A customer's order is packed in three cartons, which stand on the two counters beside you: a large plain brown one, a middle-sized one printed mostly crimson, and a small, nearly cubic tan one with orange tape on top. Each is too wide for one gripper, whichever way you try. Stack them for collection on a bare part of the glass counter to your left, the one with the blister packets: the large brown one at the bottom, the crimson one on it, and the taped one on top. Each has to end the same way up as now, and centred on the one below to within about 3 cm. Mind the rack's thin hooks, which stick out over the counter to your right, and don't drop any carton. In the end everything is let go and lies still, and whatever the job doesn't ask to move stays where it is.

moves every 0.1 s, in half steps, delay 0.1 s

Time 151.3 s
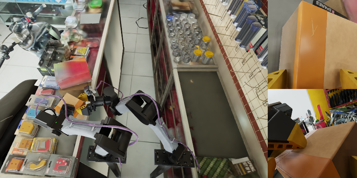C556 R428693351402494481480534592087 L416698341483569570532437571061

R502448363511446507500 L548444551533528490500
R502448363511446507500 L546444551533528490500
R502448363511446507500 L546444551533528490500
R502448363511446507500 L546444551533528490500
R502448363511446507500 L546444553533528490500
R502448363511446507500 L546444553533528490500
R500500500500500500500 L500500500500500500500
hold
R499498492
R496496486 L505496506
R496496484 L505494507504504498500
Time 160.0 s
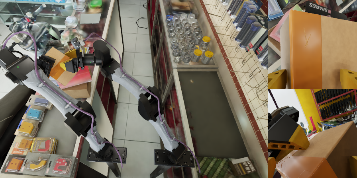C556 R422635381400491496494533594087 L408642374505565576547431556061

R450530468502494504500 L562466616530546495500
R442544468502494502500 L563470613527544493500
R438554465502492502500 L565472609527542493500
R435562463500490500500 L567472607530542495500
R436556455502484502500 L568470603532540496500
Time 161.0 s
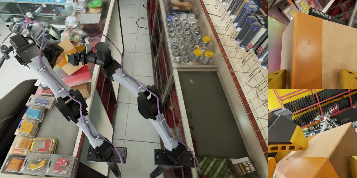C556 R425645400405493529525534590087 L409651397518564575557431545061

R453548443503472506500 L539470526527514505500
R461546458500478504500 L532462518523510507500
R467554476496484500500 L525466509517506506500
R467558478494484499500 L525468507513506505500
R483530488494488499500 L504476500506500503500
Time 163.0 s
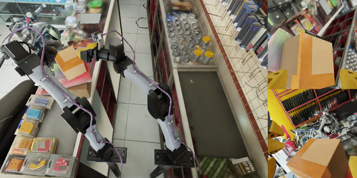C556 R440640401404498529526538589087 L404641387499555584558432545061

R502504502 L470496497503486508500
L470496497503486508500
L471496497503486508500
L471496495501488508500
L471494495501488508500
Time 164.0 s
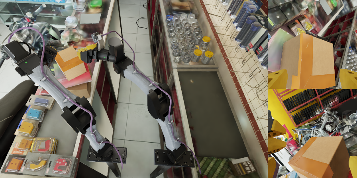C556 R440641400404499527524541588087 L404641387498555584558432546061

R500498504 L473494495501488506500
R500498504 L473494495501488506500
R528496497504500502506 L470490467503488508532
R551494488502500502506 L469486441503488508532
R569484484 L471484427501488506517
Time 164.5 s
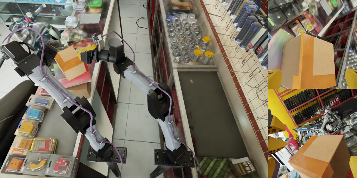C556 R441644400403500526524542587091 L402642386497555583557432547084

R566452482511502507500 L486478433503492508500
R558430479515500510500 L502474443503498508500
R546434477515500510500 L507478453503500508500
R538452480513500507500 L505482455503500506500
R533466486509500505500 L502484462503500506500
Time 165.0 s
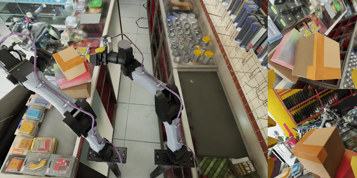C556 R452642397404500527524543587092 L398640375493555583555433549092

R531470490508500503500 L504484465503500506500
R529470493509500505500 L504484467503500508500
R527468491509500505500 L505482469503498508500
R527466489509502505500 L505480469503498508500
R525464489509502505500 L505482471503498508500
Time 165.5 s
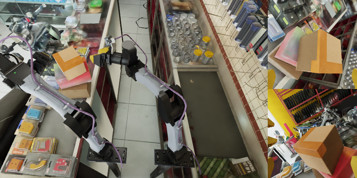C556 R455643396403500526524543587092 L398640371494555583555433549092

R521464490509502505500 L503486475503498506500
R515464494511502505500 L502486482503498506500
R514468496509502505500 L504486485503498506500
R512472497508502503500 L503484488503498508500
R512472497508502503500 L503484488503498508500
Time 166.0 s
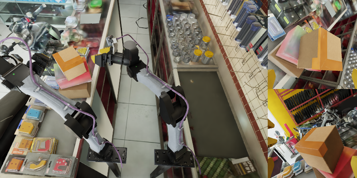C556 R457642395403500526524543587092 L398640370494555583555433549092

R512472497508502503500 L503484488503498508500
R512472497506502503500 L503484488503498508500
R510472497506502503500 L501484488503496508500
R512472497506502503500 L501484488503496508500
R512472497508502503500 L501484488503496508500
R512472497508502503500 L501484488503496508500
R512472499508502503500 L501484488503496508500
R512472499506502503500 L501484488505496507500
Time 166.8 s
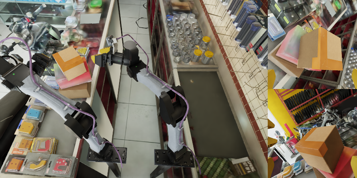C556 R457642395403500526523543587092 L399640370495555583556433549092

R510472497506502503500 L499486488503496506500
R510472497506502503500 L495490494503498506500
R510472497508502503500 L492496499
R510472497508502503500 L492496501
R510472497508502503500 L490496501
R510472497506502503500 L490496501
R510472497506502503500 L490496501
R510474497506502503500 L490496501
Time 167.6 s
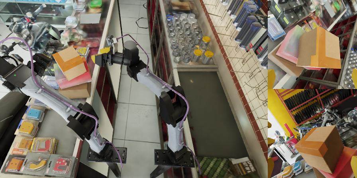C556 R457641395403499526523543587092 L400638368493555583556433549092

R510476499506502503500 L492496501
R508478499506502503500 L492496501
R508478499506502503500 L492498501
R508478499506502503500 L492498501
R508480499506502503500 L492496501
R508480499506502501500 L492498501
R506482499 L492498501
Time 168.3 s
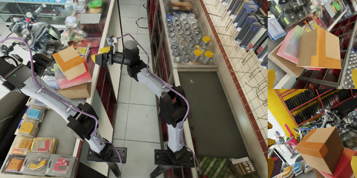C556 R458640395404499526523542588092 L400638368493555583556433549092

R506484499 L494498501
R504486500 L494498503
R504486500 L494498503
R504486500 L494496503
R504486500 L494498503
R504486500 L494498503
R504486500 L494498503
R504488500 L494498503
R502492502 L494498503
R502496502 L494498501
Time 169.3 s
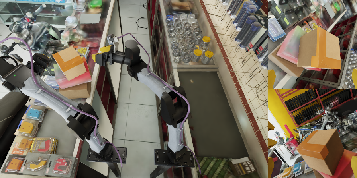C556 R458639395404498526523541588092 L399638368493554584557433548092

L496500500
hold
hold
hold
hold
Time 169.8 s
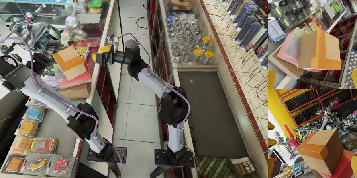C556 R458639395404498526523540589092 L399638368492554584557434548092

hold
hold
hold
hold
hold
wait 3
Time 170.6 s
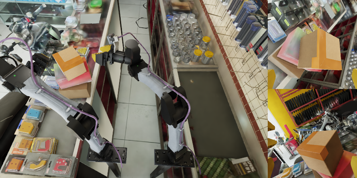C556 R458638395404497526523540589092 L399638368492554584557434548092

done
